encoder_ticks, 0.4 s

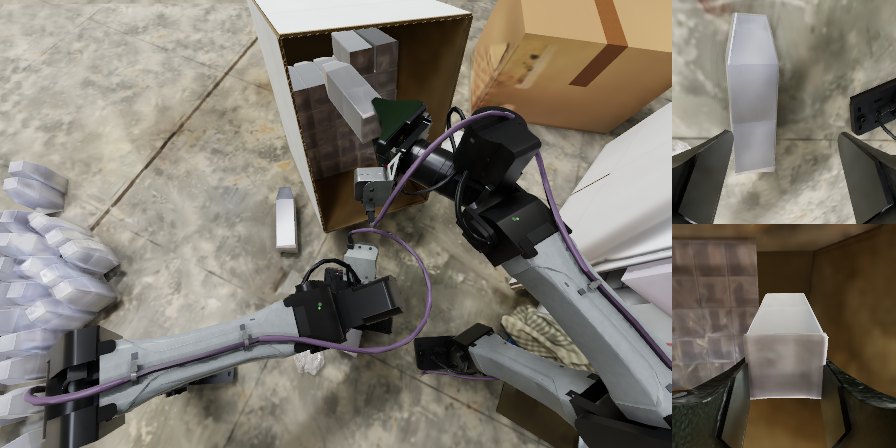R joints 26 72 69 -6 -23 -88, 370 -95 380, 65 74 -15, 17 5 98, 49. L joints -76 99 76 -41 -11 -61, 100 -84 121, 30 -39 -87, -26 -91 32, 87. Camera 54 -6 728, 37 -4 -93, -5 -100 3
2342,2868,2828,1976,1790,1044,49,1180,3170,2917,1587,1922,1352,87

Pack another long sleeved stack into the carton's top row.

2338,2899,2851,2025,1814,1041,8,1196,3270,3022,1444,1953,1409,87
